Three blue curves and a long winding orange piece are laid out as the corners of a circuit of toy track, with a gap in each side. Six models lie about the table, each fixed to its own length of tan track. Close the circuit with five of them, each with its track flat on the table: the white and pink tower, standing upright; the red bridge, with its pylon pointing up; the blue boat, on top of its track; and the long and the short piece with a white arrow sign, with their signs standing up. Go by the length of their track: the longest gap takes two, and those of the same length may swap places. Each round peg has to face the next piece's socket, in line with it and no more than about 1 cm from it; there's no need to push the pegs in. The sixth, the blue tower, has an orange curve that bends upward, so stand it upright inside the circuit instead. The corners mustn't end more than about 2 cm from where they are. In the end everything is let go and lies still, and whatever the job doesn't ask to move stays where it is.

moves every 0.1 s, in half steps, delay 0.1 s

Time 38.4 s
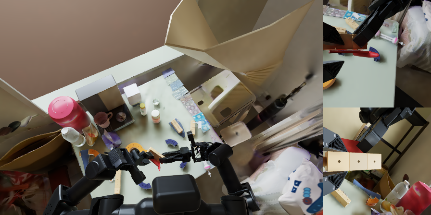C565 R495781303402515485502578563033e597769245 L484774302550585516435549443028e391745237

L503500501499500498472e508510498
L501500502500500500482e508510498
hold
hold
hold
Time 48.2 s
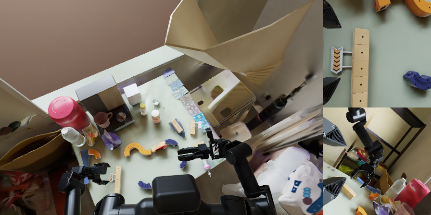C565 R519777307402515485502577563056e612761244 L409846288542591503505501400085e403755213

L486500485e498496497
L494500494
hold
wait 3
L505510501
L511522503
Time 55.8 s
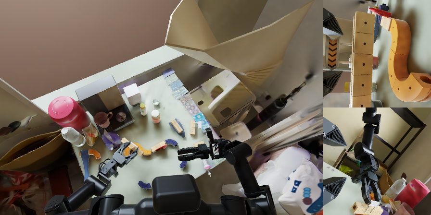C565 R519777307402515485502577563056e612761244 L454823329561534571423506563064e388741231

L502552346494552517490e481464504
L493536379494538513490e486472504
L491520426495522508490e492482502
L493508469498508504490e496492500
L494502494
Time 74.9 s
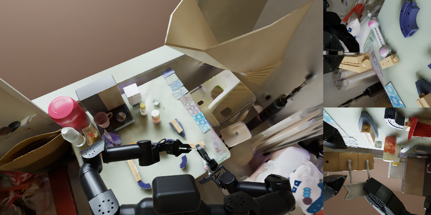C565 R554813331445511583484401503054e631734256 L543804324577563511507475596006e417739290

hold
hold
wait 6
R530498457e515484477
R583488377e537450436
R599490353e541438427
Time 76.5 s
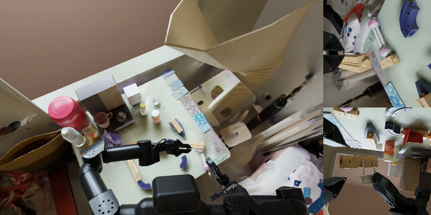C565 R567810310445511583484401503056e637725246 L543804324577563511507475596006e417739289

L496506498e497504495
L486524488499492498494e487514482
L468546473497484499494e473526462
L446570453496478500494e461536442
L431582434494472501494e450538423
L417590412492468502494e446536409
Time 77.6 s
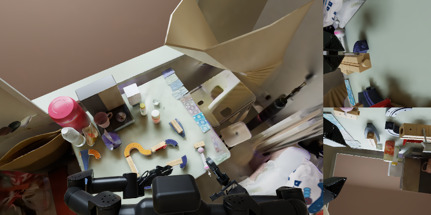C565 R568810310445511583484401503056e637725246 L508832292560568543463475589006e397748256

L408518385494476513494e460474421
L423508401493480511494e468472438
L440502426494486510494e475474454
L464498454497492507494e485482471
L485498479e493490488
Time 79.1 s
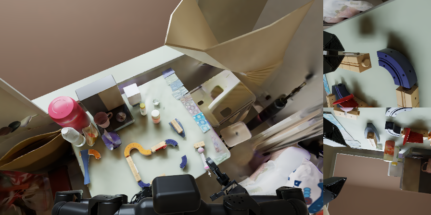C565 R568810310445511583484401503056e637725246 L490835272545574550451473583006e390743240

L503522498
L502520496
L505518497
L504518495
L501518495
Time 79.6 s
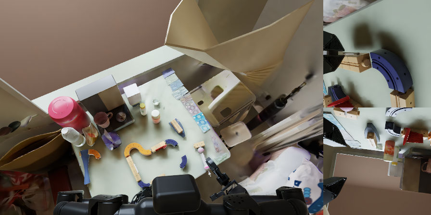C565 R568810310445511583484401503056e637725246 L490839272545574550451473583006e391745240

L499518494
L499518494
L499518494
L500518496
L501514495
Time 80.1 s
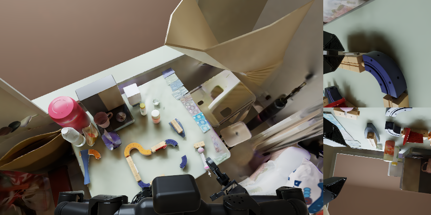C565 R568810310445511583484401503056e637725246 L489844271545574550451474583006e392746240

L504510495
L504506495
L503504498
L503502498500500500523
L503502498500500500523
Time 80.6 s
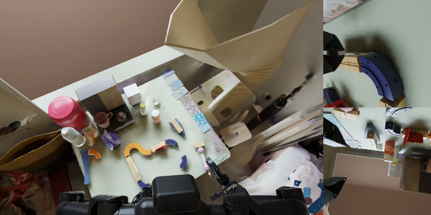C565 R568810310445511583484401503056e637725246 L489845271545574550451474583008e392747240

L502502496499500498519
L501502497499500498507
hold
hold
hold
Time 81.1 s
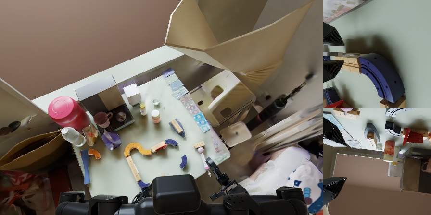C565 R568810310445511583484401503056e637725246 L490845271545574550451474583028e392746239

hold
L493488492
L485476483
L474458471
L466446462
L469454467
L476466475
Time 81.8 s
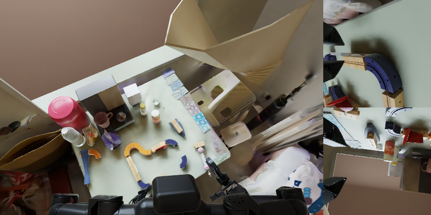C565 R568810310445511583484401503056e637725246 L485836265546574550451474583028e387740237

L487482489
L495494496
hold
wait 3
R494502501e499502503
R475506505500492500500e497508507
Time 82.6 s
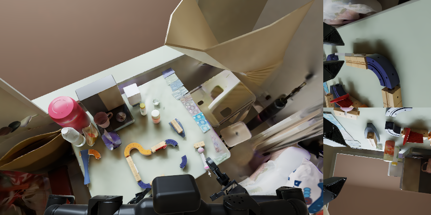C565 R568810310445511583484401503056e637725246 L482833263545574550451474583028e385735236

R447510513499482498500e493514516
R429514521500476496500e488520523
R411516527502470492500e484524533
R400522527504464486500e480528540
R394528528505460481500e475530545
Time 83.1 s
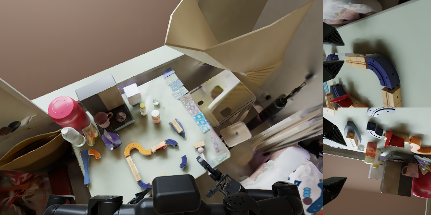C565 R551815313430516569478403500056e634729251 L482833263545574550451474583028e385735236

R396536529508458474500e471530550
R406542533513458467500e467530554
R420550541518458459500e465526558
R436554552521462453500e461522560
R456556570527468447500e458516562
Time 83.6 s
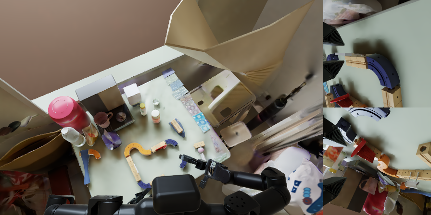C565 R526830320417541539448418475056e626736265 L482833263545574550451474583028e385735236

R475550587530472445500e457512560
R492540605535478445500e456508559
R507526621537484445500e456504556
R516512625537490448500e458500551
R520494628536494455500e461498544
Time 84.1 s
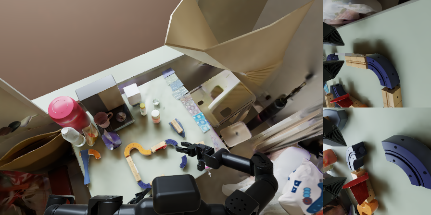C565 R526842345440568542423466445056e616739279 L482833263545574550451474583028e385735236

R520482616533496462500e465496539
R520476600530500468500e472494531
R514478575522500478500e478496522
R508486544511500487500e488498514
R502492520504500495500e492498507
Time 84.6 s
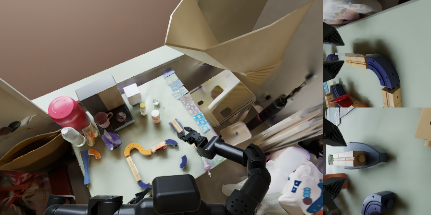C565 R531838366457570556420498440056e609738286 L482833263545574550451474583028e385735236

R497496507
hold
hold
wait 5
R490514511
R480528521
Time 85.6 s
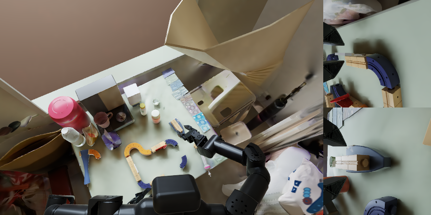C565 R531838369457570557420500440056e606739287 L482833263545574550451474583028e385735236

R476538526
R475542529
R480538526
R482532520
R489522513
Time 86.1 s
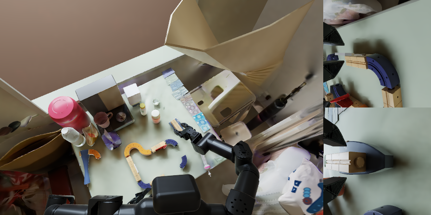C565 R525846375457570557420500440056e597744290 L482833263545574550451474583028e385735236

R492514507
R498506504500502500460
R500504500500500500460
R499502498500500500460
R502502499500500500468
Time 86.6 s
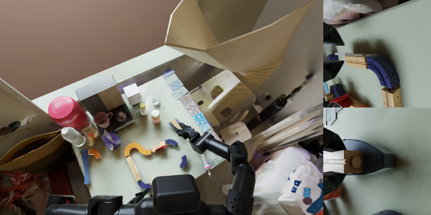C565 R524848377457570558420500440033e593745291 L482833263545574550451474583028e385735236

R501502497500500500468
R501502497500500500468
R501492497
R501482497
R501454502
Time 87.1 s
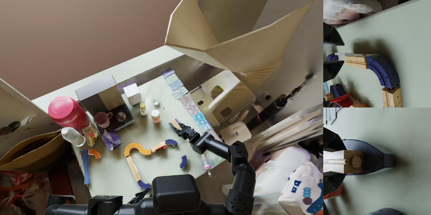C565 R524848376457570557420500440033e594745291 L482833263545574550451474583028e385735236

R502430508
R500426512
R499436510
R500462507
R500482507
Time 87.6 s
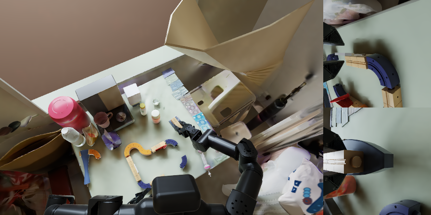C565 R524835376457570557420500440033e601738292 L482833263545574550451474583028e385735236

R502496503
R502496503
R502496503
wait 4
R497500502497502502490e495500503
R486500504487504505490e485504506
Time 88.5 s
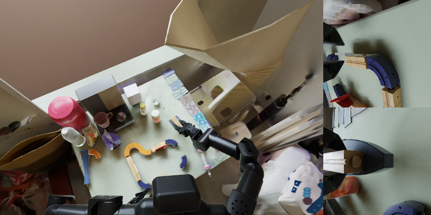C565 R524834376457570557419499441033e600738292 L482833263545574550451474583028e385735236

R465500504477508512490e469510511
R438492497467510522490e454514516
R412484478454510532490e445518517
R390464463446510542490e437518516
R365438445441508554490e434518514
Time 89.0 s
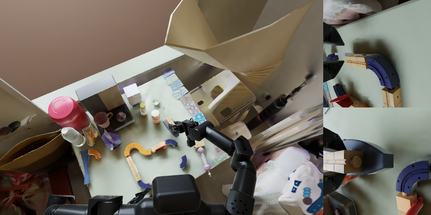C565 R510832373447576537419467451033e592740295 L482833263545574550451474583028e385735236

R355410432439506562490e433518509
R359386428441502565490e437516507
R373368431445500565490e442514504
R401368443454498560490e452510501
R433390461466498548490e462508499
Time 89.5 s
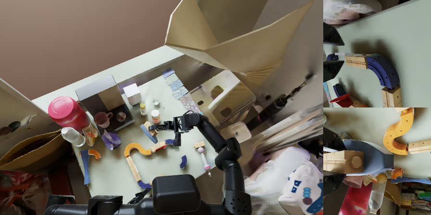C565 R473799354409541501459410489033e576743298 L482833263545574550451474583028e385735236

R463434478480500528490e477506500
R483474491491500512490e490504499
R495500496
hold
hold
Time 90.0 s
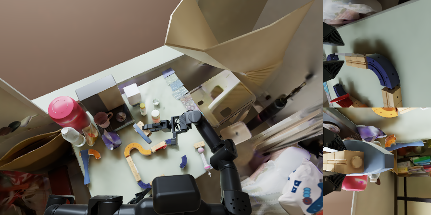C565 R469792351405530498470405497033e572744298 L482833263545574550451474583028e385735236

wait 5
L496502514504500502500e502504503
L484506551515496510500e506512515
L469504604533492516500e514524531
L461492651549490520500e521530551
L455474683561488524500e526532568
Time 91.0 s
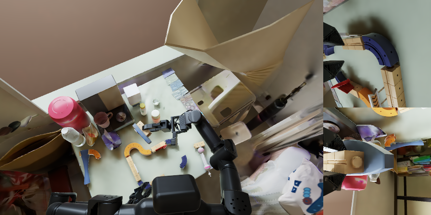C565 R469791351404529498471404497033e572744298 L475834281534566567450452572028e388738242

L457444702569488526500e532528581
L463412708575490528500e535518591
L470384697576494527500e536506595
L479370673573496524500e533494592
L488370640566496521500e532486581
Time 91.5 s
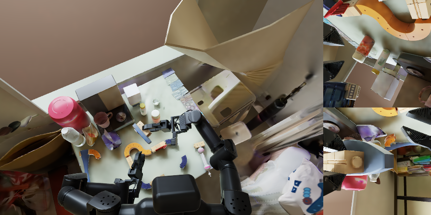C565 R469791351404529497471404497033e572744298 L464811328515516598463410521028e395742260

L496390600551500516500e526486564
L502430559531502509500e515488540
L504470526514500504500e508494518
L504492507
hold
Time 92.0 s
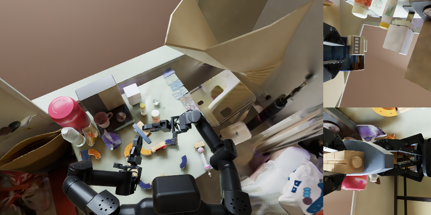C565 R469791351404529497471404497033e572744298 L463796341513493599470405497028e398740271

hold
hold
L504498511501500502540
L505498520501500502540
L505496525500500500540
L504496526500500500540
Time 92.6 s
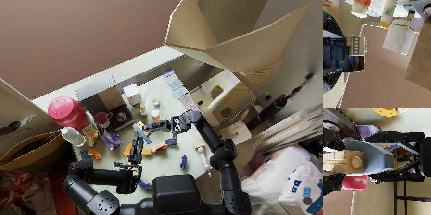C565 R469791351404529497471404497033e572744298 L463796343513493599471404497062e399740272

L504496523500500500532
L505496520500500500520
L505496516502500499508
L503496517
Re511494503 L504496514
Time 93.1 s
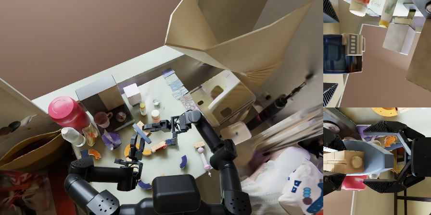C565 R469791351404529497471404497033e572744298 L464795348513493599471404497100e400740273

Re512492505 L504496514
R506508499 L504498514
L504498514
L503496512
L503496512
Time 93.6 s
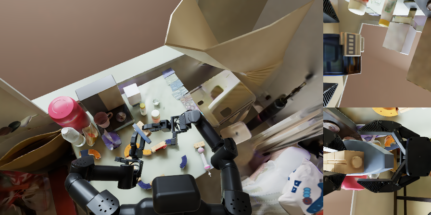C565 R469791351404529497471404497033e573743298 L465795350513493599471404497100e401740274

L503498512
L503498512
L503498512
L503496512
L504496511
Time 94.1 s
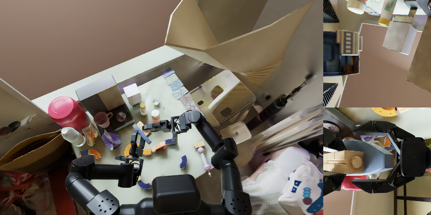C565 R469791351404529497471404497033e573743298 L465795353513493599471404497100e401739275

L504498511
Re508492505 L503498510500500500460
Re508492505 L501498506500500500460
R503506498 L502498503500500500460
L501498502500500500460
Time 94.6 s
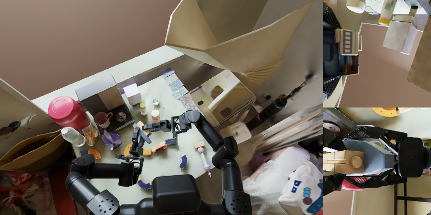C565 R469791351404529498471404497033e574742299 L465795354513493599471404497077e402739276

L501500502500500500460
L501500502500500500460
R499500498500500500525
R499500498500500500525
R497500499500500500522
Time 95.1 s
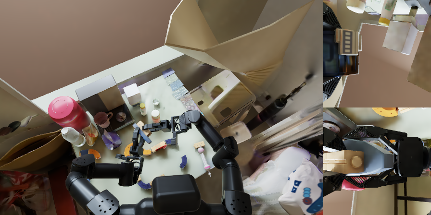C565 R469791351404529498471404497041e574742299 L465795355513493599471404497077e402739276

R501502502500502500509
hold
hold
hold
hold
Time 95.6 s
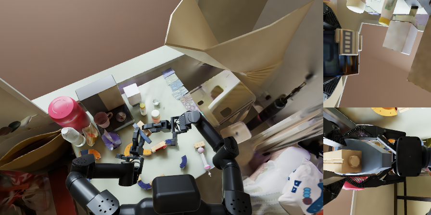C565 R469791351404529498471404497056e578742298 L465795355513493599471404497077e402739276

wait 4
R531492505e519494500
R596472508e567488495
R648458510e605480484
R628460508e589480485
R559480502e540488493
R510492497
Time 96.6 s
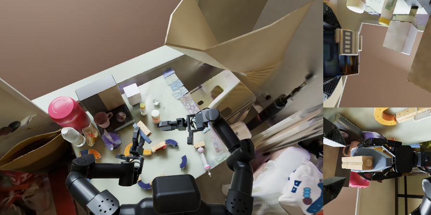C565 R492785352404529499471404498056e591740296 L465795355513493599471404497077e402739276

R498498497
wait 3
L500502500499500498490e499500498
L502512496492500495490e499502498
L507528491487498489490e501506497
L512540486480496486490e505510497
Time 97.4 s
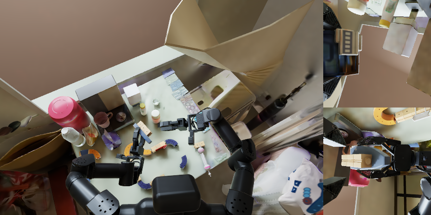C565 R493784351404529498471404497056e592739296 L466797354512497599467405501077e402740276

L521554481474496483490e507514496
L530560473470494476490e509518495
L537570464464492470490e511522491
L548574455461492465490e510524489
L557576447456492461490e512526488
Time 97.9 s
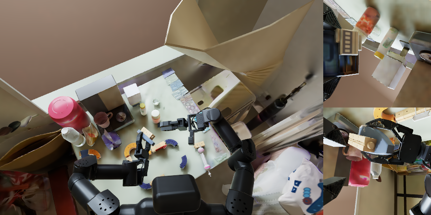C565 R493784351404529498471404497056e592739296 L472812349508521597449417522077e404743275

L567576437454492458490e512528486
L577568429452488454490e514530485
L588562420447486450490e517532481
L600548418447484446490e517532478
L603534415447482443490e518534475
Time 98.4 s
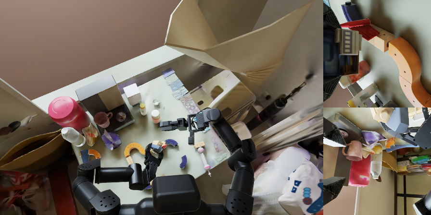C565 R493784351404529498471404497056e592739296 L491830332515557580419461543077e408750271

L609520417448480440490e519534473
L609504421448476440490e520534472
L610488430447472438490e521534469
L606472444447468438490e520534467
L596462457449464437490e520532463
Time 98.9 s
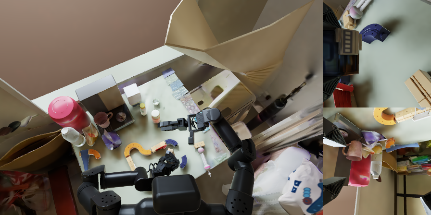C565 R493784351404529498471404497056e592739296 L518832313539575553408530525077e412758264

L585456471450462439490e519530461
L567458484450458443490e519530458
L554456501451454445490e521528457
L540464509453452449490e520526456
L522474517454450453490e519524454
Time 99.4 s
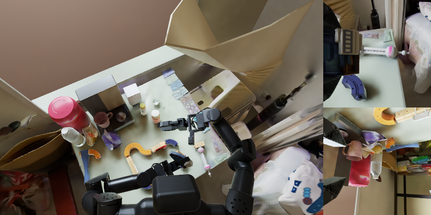C565 R493784351404529498471404497056e592739296 L537821309561569539438573469077e417765255

L507488517452450459490e518522452
L495500519453450463490e516520453
L486512515456450468490e516516453
L476522510456452473490e516514453
L471532498456454477490e515512454
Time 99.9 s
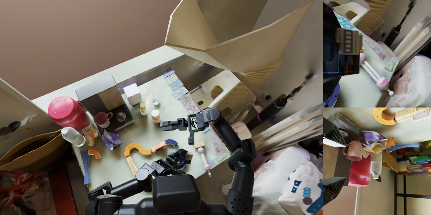C565 R493784351404529498471404497056e592739296 L537820315566563541490562422077e422770244

L467540492457456482490e514510457
L470544481459462485490e515508459
L470546476462464487490e513506460
L470546469464468491490e513504462
L473544462465472493490e510504466
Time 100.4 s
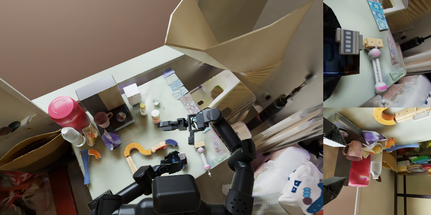C565 R493784351404529498471404497056e592739296 L529830312560569540529528408077e425772235

L478538462469476495490e509502469
L481532465475480496490e510502473
L487526466479484496490e507500477
L489522469482488497490e505500481
L491514477487492498490e504500486
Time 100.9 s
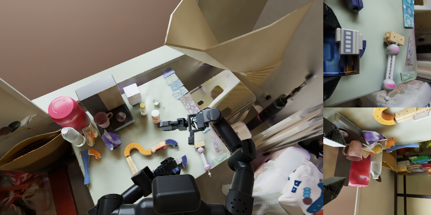C565 R493784351404529498471404497056e592739296 L524839303557575533546504411077e427773228

L495508487493496500490e502500492
L499504494e502500496
hold
hold
hold
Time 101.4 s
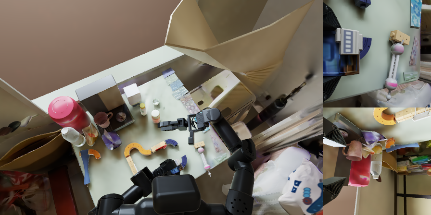C565 R493784351404529498471404497056e592739296 L523840301556577531549500413077e427773227

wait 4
L500508500
L500516500
L497520499
L499522498
L500522500
L500518500
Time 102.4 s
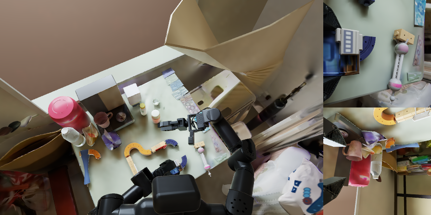C565 R493784351404529498471404497056e592739296 L522845301556577531549500413077e428773226

L501516502
L501516502
L503516501
L503516501
L503516501
